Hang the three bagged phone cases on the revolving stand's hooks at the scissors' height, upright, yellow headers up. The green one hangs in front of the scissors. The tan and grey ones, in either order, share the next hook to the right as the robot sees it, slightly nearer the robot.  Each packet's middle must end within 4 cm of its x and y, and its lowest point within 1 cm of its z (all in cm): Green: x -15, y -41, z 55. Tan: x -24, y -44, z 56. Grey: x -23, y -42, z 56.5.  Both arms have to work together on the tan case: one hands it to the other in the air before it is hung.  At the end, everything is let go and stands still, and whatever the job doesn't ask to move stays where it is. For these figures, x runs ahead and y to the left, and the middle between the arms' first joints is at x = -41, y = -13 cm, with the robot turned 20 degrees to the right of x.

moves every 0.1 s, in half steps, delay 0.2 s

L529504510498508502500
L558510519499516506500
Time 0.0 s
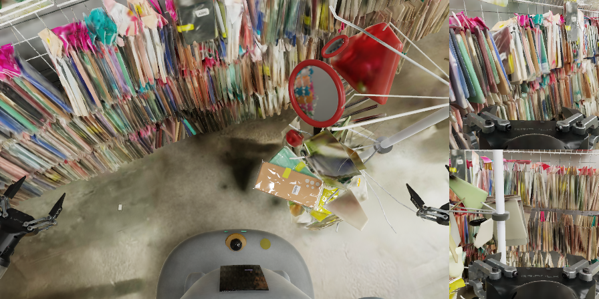C579 R620706281459530586590498544104e597724157 L399708272535529589593500464104e433721147

L574512524499522508500e470466477
L547506514498514504500e469456467
L547514512496514504500
L560516517497518506500
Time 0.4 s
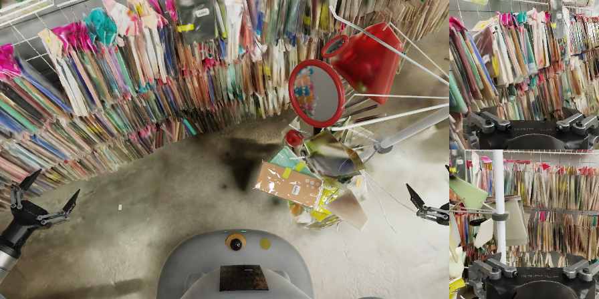C579 R620706281459530586590498544104e597724157 L410709275543531585589504454104e429718145

L574512524499522506500e459470494
L546504516500514504500e465466487
L549514510496514504500
L562514515497516506500
